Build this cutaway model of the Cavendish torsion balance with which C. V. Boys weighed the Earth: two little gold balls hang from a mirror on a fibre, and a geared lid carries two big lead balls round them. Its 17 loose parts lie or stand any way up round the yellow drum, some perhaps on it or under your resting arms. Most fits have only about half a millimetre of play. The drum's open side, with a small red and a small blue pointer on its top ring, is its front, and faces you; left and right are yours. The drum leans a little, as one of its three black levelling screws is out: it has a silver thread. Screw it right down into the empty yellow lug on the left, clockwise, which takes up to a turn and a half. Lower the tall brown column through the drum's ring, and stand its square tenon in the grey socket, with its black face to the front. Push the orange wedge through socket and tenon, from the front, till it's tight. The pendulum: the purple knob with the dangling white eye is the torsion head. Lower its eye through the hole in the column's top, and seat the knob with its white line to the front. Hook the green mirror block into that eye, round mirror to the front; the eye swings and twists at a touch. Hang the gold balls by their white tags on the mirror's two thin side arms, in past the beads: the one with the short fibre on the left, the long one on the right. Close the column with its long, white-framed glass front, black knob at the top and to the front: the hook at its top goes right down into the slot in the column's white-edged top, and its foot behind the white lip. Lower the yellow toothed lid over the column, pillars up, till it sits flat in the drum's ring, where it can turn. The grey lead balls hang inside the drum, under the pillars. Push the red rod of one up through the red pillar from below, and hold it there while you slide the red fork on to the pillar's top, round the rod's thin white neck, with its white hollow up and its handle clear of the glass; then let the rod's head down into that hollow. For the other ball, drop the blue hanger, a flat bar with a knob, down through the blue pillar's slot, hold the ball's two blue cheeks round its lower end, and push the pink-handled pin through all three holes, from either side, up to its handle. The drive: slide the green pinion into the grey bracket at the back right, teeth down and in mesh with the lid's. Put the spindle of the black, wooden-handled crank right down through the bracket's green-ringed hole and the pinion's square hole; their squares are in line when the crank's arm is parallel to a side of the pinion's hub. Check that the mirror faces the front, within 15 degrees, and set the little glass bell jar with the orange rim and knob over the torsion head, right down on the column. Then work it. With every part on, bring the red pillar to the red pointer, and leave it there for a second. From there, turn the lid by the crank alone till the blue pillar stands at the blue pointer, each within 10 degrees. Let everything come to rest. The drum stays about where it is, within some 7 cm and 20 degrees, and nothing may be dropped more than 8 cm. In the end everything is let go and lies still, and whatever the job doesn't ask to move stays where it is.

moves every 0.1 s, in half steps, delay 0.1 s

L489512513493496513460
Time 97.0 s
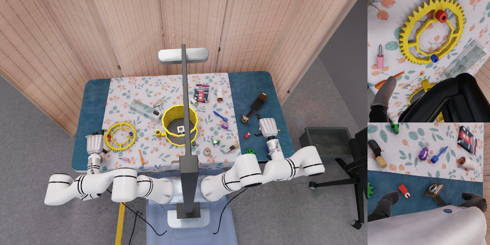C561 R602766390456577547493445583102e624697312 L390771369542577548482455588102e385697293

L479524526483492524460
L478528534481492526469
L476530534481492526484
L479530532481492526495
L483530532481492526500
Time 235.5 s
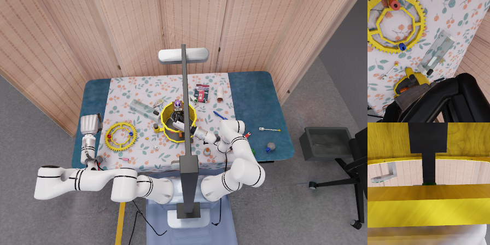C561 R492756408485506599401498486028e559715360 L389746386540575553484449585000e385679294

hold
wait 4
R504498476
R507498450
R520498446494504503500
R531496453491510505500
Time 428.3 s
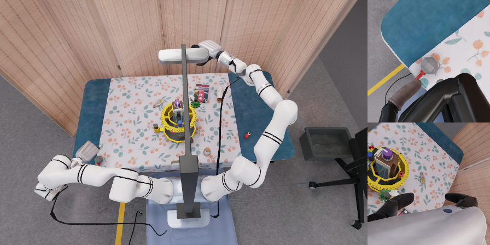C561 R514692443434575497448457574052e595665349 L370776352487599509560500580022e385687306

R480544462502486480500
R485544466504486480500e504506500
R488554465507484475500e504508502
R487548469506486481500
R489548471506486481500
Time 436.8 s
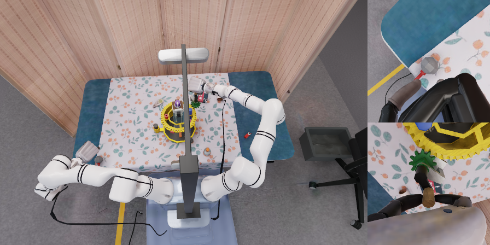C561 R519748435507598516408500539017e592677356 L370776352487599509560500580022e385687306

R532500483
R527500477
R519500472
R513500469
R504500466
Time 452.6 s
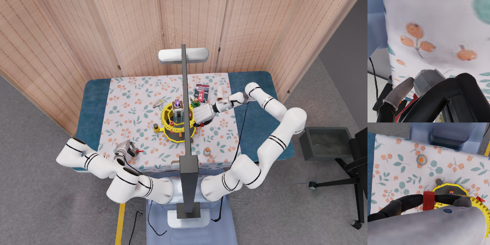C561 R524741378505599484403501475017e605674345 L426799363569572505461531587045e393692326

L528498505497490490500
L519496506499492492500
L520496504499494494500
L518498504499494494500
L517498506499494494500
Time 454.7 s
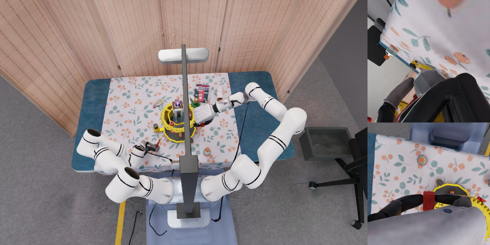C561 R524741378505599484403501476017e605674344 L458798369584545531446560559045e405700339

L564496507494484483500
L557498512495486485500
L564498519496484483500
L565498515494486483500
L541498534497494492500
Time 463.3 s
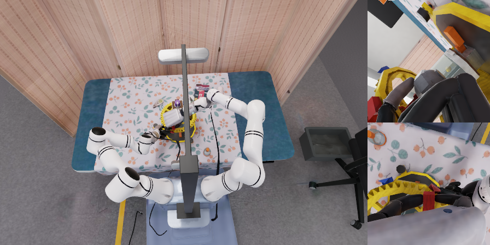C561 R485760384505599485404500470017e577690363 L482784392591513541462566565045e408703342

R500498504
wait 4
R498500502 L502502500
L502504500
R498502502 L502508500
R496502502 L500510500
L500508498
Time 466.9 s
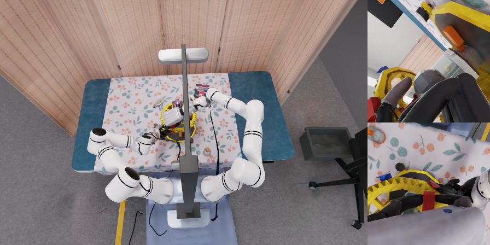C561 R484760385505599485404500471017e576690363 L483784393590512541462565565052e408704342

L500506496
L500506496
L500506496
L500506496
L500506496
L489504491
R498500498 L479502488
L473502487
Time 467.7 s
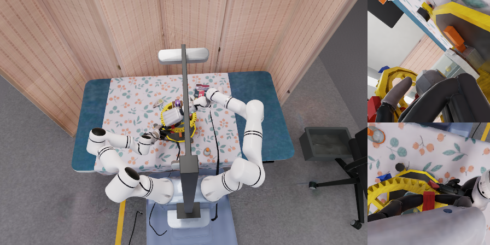C561 R484760385505599485404500471017e576690363 L482784392591512540463565566052e407703341

L473506487
L475508487
L477512486
L480512484
L478514484
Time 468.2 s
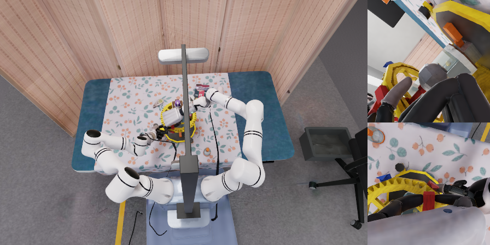C561 R484760385505599485404500471017e576690363 L478782391591511540463565567052e404701338

L476514483
L484514484
L489514487
L491516489
L489516491
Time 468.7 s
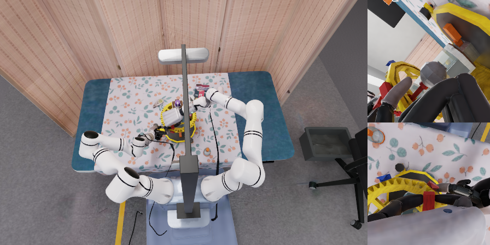C561 R484760385505599485404500471017e576690363 L476782390591511540463565567052e402701337

L489516491
L489516489
L489516489
L489516489
L491514491
L491514489
L491516489
L489516491
L489516491
L491516491
L491514489
R500500502 L491514489
R500500504 L491516489
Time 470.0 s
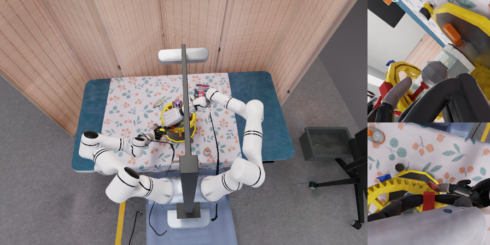C561 R484760385505599485404500471017e576690364 L476782390591511540463565567053e402701337

R499500506 L489516491
R500500504 L489516491
L489516491
L489516491
L489516491
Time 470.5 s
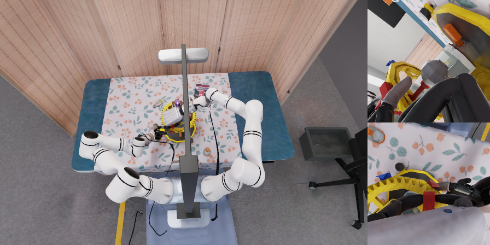C561 R484760385505599485404500471017e575691364 L476782389591511540463565567053e402701337

L493510493
L496506496
L498504498
L498504498
L498504496
L498504496
L498504496
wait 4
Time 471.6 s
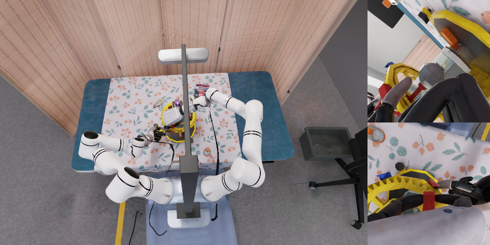C561 R484760386505599485404500471017e575691364 L475784389591512540462565565053e402701337

hold
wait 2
R500500500500500500521
R500500500500500500521
R500500500500500500510
hold
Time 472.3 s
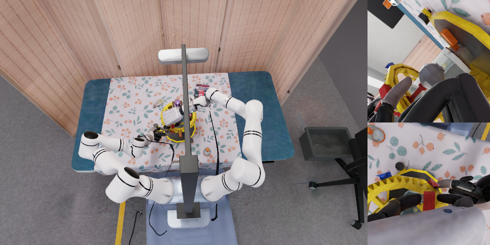C561 R484760386505599485404500471026e575690364 L475784388591512540462566565053e401700336

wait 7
R500476504500500500505 L479496492
R497452508500500500505 L456494481
R490436499501502510500 L443482490505500507500
R483432486504502519500 L443470502510502515500
R489456487503502514500 L463476508509502511500
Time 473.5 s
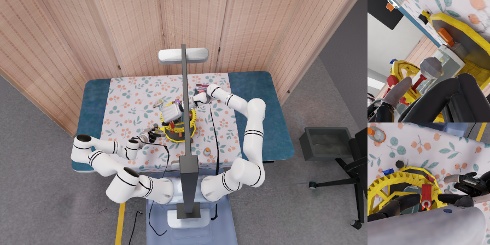C561 R482751386500599486404496471028e578687363 L466781386591515540460563567053e397697331

R513472475504504519500 L456480516510502515500
R535476457507506525500 L446472517514506524500
R532482461504506519500 L454476517512504519500
R537502474501504508500 L458484516512502515500
R553520475504504504500 L452484513512504517500
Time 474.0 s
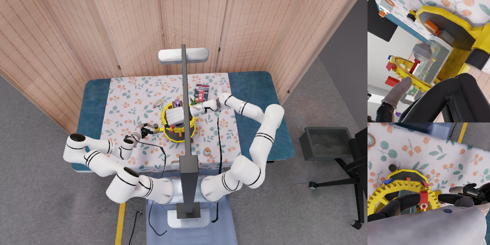C561 R488744377483598492405482474028e595690355 L455775389589525538454548575053e394689328

R561528470504506504500 L440484514514502522500
R536516482 L465488510509502513500
R536522486500502498500 L463492506507502513500
R548532485504502496500 L451490509510504517500
R558544480 L441490510514504520500
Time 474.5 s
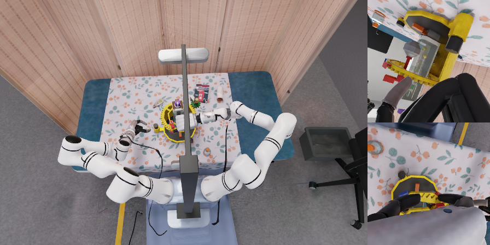C561 R500751373482598496405482475028e605694347 L443773392586534539450534580053e392686324

R536528486e525520470 L461494508509502513500
R534530485498504496500 L459496506509500513500
R544538484502502496500 L447492507512504517500
R554550483503502494500 L431492507514502522500
R533532487 L459496506507502513500
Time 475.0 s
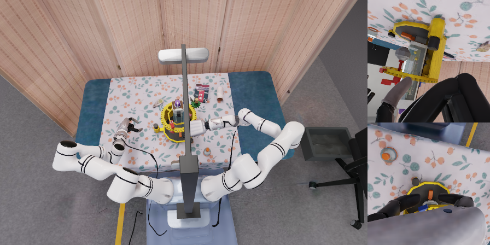C561 R512760370485599499404486477028e612698339 L430771393581543540449518584053e389686318

R531532487498502496500 L461496504507502513500
R542544486501502492500 L451494503510506517500
R550556483499502490500 L439496502512504519500
R529534489 L464498500507502511500
R529536491500502496500 L466498500507504511500
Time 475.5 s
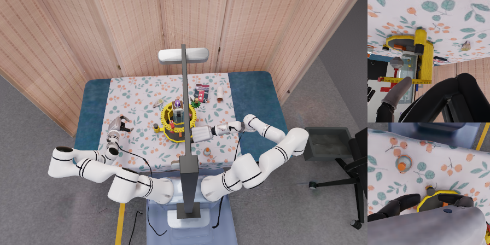C561 R520770367491600499403491478028e616701333 L419770394576550542449505586053e387686313

R539548492503502492500 L452494501510506517500
R550560487499502490500 L440496498512504521500
R529536491 L466498498507502513500
R527538491499502494500 L468494499507502511500
R535550494501502492500 L458490500510504517500
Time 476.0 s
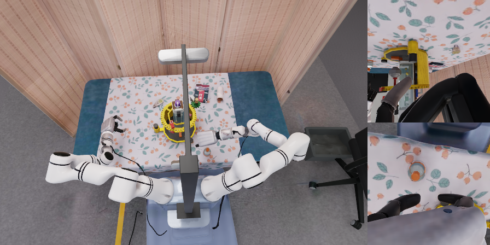C561 R529780366497600502402497479028e617704329 L409769394571556543453491588053e386687308

R545562493499502490500 L446492496512504521500
R527536493499500494500 L468494499509504513500
R509512493 L462488494510504517500
R500502496 L446480492515506526500
R500502496 L439470488517506532500
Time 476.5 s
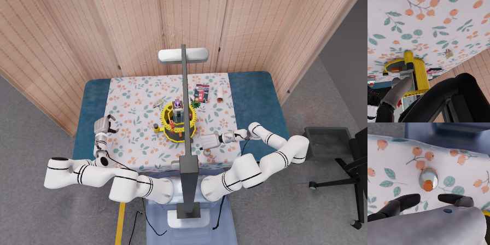C561 R534788366501600502402502479028e617706327 L396766392561564547460474588053e385687303

R500502496 L451464485515508532500
R500502496 L463452484515510532500
R500502496 L474448483513508530500
R500502496 L485462488510506519500
L495468489507504513500
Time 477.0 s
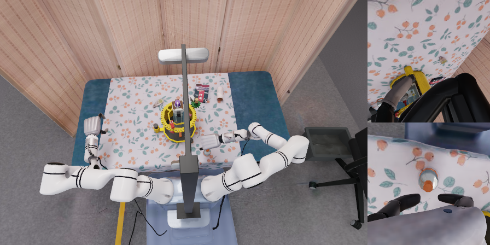C561 R534788365501600502402502479028e617706327 L389756389548572551475456586053e385685298

L499468490505502513500
L501466494505502511500
L501474494503502506500
L501480494503502506500
L500482496503502506500
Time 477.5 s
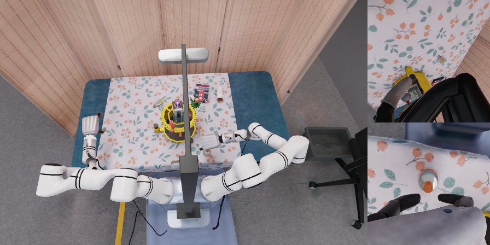C561 R534788365501600502402502479029e617706327 L389750386543574552481451585053e385681296

L500482496501502506500
L498484496501502506500
L498484496504502504500
L498488498
L500492500
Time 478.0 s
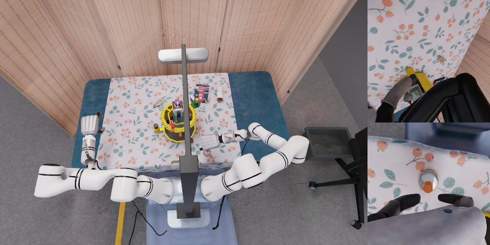C561 R534788365501600502402502479029e617706327 L389746385541575552484449585053e385679296

L500496500
hold
L498496502
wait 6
R502514500
R502526500
R504528500
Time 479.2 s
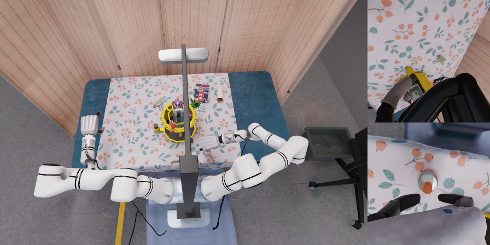C561 R534790365501600502402502479029e617708327 L389746385541575553484449585053e385679295

R502520500
R502518502
R502510502
R502510502
R502512502
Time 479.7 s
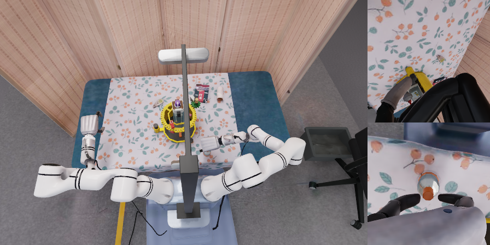C561 R535794365501600502402501479029e616711327 L389746386541574553484449585053e385679295

R502516502
R502514502
R502508500
hold
hold
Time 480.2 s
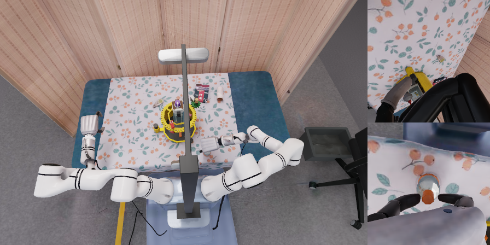C561 R535796365501600502402501479029e615713327 L389746386541574553484449585053e385679296

hold
R500500502500502500468
R500500502500502500468
R500500502500500500488
R500500502500500500488
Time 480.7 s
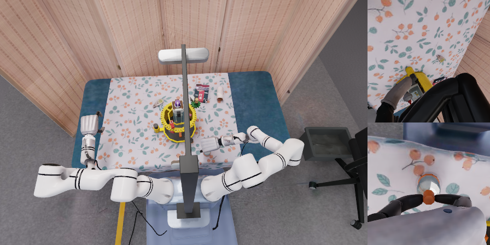C561 R535797365501600502402501479017e616711327 L389746386541574553484449585053e385679296

R500500500500500500488
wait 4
R500478502500500500506
R500454502
R486432515
R473422525
R460412538
R455406546
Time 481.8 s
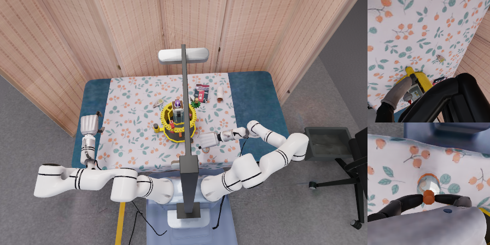C561 R530781368501600500402501480017e616701332 L389746386541574553484449585053e385679296

R453402547
R455402546
R457402546
R459402546
R461400546
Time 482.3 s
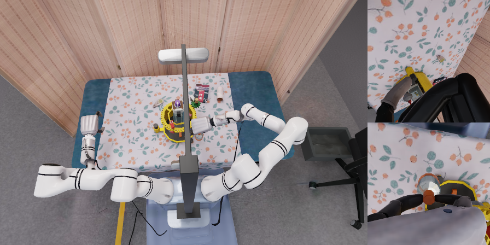C561 R519756379501600500402501480017e610685342 L389746386541574553484449585053e385679296

R461400544502502500500
R459400546
R459400548e459462526
R475438530e476484516
R491478511
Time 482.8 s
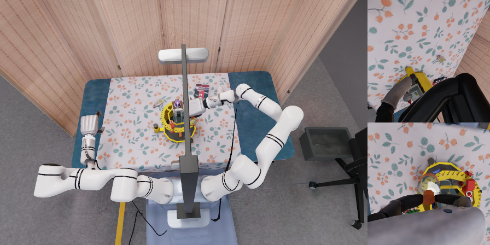C561 R510734389501600501402501481017e602675348 L389746386541574553484449585053e385679296

hold
hold
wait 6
R482462518500504502500
R464424538
R452410553504506500500
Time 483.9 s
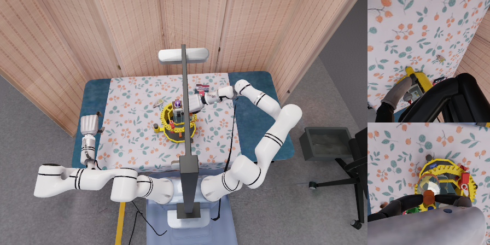C561 R506726393500600500402500483017e597672350 L389746386541574553484449585053e385679296

R452418555502506500500
R456444552502506498500
R466472541
R473486529502502498500
R477488526
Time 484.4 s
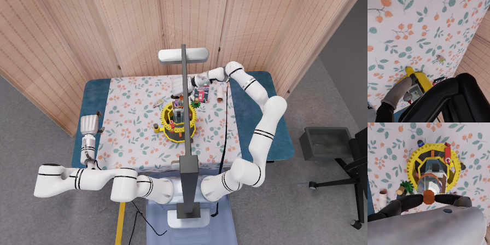C561 R496713404500600502401500487017e583667356 L389746386541574553484449585054e385679296

R482490520500504500500
R491496513
R495508510
R497516508
R497518508
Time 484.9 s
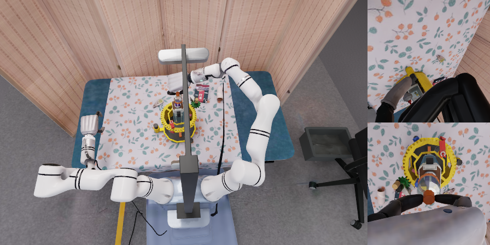C561 R492712407500600501401500489017e578667358 L389746386541574553484449585054e385679296

R495514510
R495514510
R497514508
R499512506
R501506506
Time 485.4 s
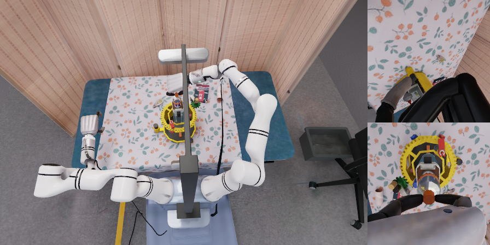C561 R491715408500600501401500489017e577669359 L389746386541574553484449585054e385679296

R504504504
R504504502
R502504502
R502504502
R504502504
R504502502
R502504502
R502504502
R502502502
R502502502
R502502502
R504504502
R504512504
R504520504502502498500
R504524502
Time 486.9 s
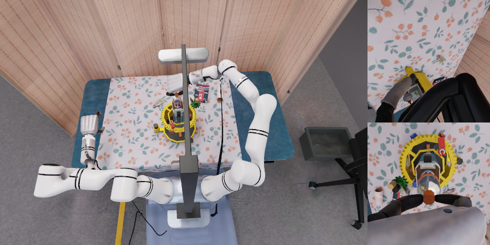C561 R491717409500600502401500489017e577669359 L389746386541574553484449584054e385679296

R504522500
R504516502
R502516502
R502518502
R502520500
